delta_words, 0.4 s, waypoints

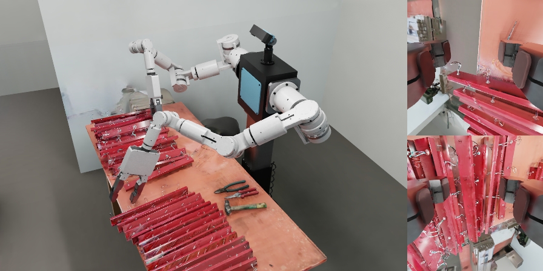R -257 1122 1746, 12 90 -41, 33 -43 -84, 100. L -389 1250 1281, -43 86 -26, 76 51 40, 98. Camera 1298, 0 56 83, 100 0 0

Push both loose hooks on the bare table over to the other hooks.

R right 3 near 2 tipaway 0 open 1 L right 11 away 21 tipaway 0 open 2
